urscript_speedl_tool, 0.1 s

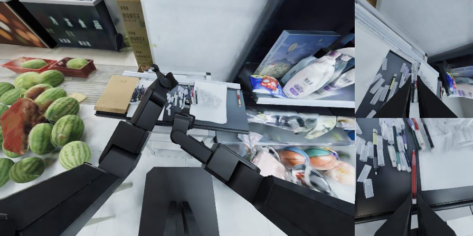R 48 524 287, 16 81 57, 97 0 -26, 8. L -16 418 461, 37 50 78, 72 -69 10, 11. Base. Camera 531, 1 88 48, 100 -1 0

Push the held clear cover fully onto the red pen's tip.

speedl(in_tool([0.092, 0.001, -0.084, 0.30, 0.08, -0.04]), a=5) # right
rq_move(247) # right
speedl(in_tool([0.000, 0.000, 0.000, 0.00, 0.00, 0.00]), a=5) # left
rq_move(238) # left
set_base([0.000, 0.000, 0.00])
